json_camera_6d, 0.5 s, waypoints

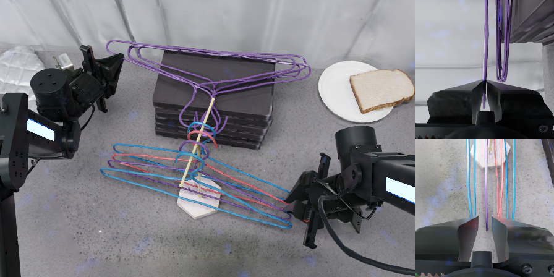R 150 124 792, -49 31 82, 30 -82 49, 17. L -183 -165 887, 50 -68 53, -3 60 80, 4. Camera 872, 1 -51 -86
{"right": {"position": [0.150, 0.124, 0.792], "rotation": [-0.819, -0.487, -0.304, 0.304, -0.817, 0.490], "gripper": 0.017}, "left": {"position": [-0.183, -0.165, 0.887], "rotation": [0.866, 0.418, -0.276, -0.034, 0.598, 0.801], "gripper": 0.004}}

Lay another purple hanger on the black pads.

{"right": {"position": [0.150, 0.124, 0.792], "rotation": [-0.819, -0.487, -0.304, 0.304, -0.817, 0.490], "gripper": 0.016}, "left": {"position": [-0.156, -0.159, 0.896], "rotation": [0.882, 0.406, -0.239, -0.011, 0.525, 0.851], "gripper": 0.000}}
